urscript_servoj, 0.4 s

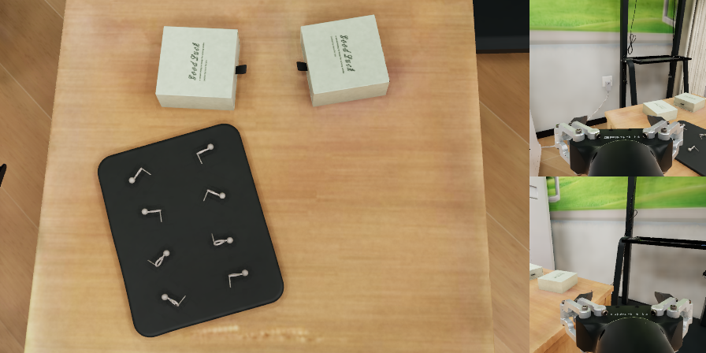R joints -72 58 44 109 26 -25 -32, 563 -276 545, 87 45 -20, 47 -88 5, 102. L joints 88 -56 -60 -125 -38 34 23, 490 313 579, 91 -32 -24, -34 -94 -1, 102. Camera 303 2 1160, 28 6 -96, 6 -100 -4
servoj([-1.2484, 1.0059, 0.7675, 1.8991, 0.4474, -0.4360, -0.5613]) # right
rq_move(0) # right
servoj([1.5312, -0.9727, -1.0405, -2.1853, -0.6576, 0.5974, 0.3999]) # left
rq_move(0) # left

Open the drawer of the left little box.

servoj([-1.0746, 0.8276, 0.6585, 1.8854, 0.5528, -0.6077, -0.6369]) # right
servoj([1.4318, -0.7040, -0.9535, -2.0750, -0.8119, 0.6453, 0.4606]) # left
